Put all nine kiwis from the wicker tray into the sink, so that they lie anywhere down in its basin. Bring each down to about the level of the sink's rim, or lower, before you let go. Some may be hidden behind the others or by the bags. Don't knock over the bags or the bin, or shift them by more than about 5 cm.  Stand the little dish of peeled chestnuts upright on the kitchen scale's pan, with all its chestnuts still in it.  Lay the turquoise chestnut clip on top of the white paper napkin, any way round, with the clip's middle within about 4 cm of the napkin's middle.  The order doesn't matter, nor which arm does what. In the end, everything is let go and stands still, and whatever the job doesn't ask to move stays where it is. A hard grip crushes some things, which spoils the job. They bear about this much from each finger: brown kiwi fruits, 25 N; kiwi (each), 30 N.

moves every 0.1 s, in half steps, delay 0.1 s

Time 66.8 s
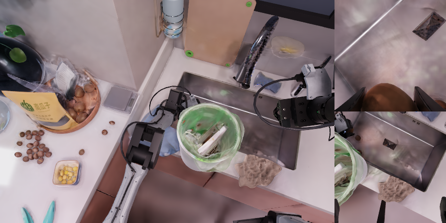C563 R577631319496589546599497513098 L522750378555574538543514411045

L495494507
L499494504
L502496501
L503496499
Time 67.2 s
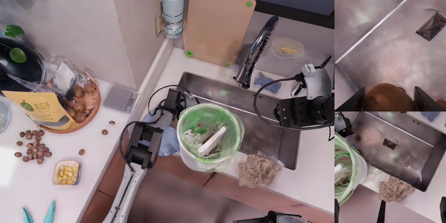C563 R577631319496589546599497513098 L521750379555573539544515411045

L503496499
L503496499
L503496499
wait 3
L500498500500498500516
L500498500500498500516
L500498500500498500510
hold
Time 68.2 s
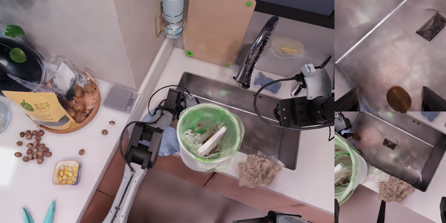C563 R577631319496589546599497513098 L521750379556573540544515411060

L499494502
L499494504
L496474505
L494456509
